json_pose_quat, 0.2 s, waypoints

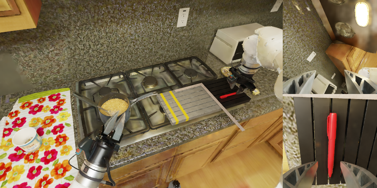R 471 -595 116, 9 -18 -98, 100 0 9, 32. L 430 10 243, 63 -65 43, -75 -34 57, 43. Camera 95 56 684, 65 -24 -72, -35 -94 0
{"right": {"position": [0.471, -0.595, 0.116], "rotation": [0.095, 0.706, 0.701, -0.030], "gripper": 0.032}, "left": {"position": [0.430, 0.010, 0.243], "rotation": [0.573, 0.531, -0.031, 0.623], "gripper": 0.043}}

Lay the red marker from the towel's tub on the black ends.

{"right": {"position": [0.474, -0.594, 0.172], "rotation": [0.085, 0.711, 0.698, -0.016], "gripper": 0.040}, "left": {"gripper": 0.044}}
